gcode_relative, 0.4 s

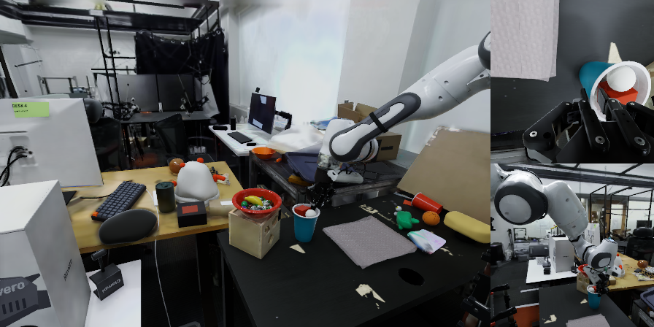R 674 -126 119, 5 21 -98, 28 94 22, 22. Camera 239 595 597, 72 -60 -35, -64 -77 0

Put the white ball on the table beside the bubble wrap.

G91 G1 X-9.2 Y-0.8 Z33.4 A-0.6 B0.0 C0.0 S46.3
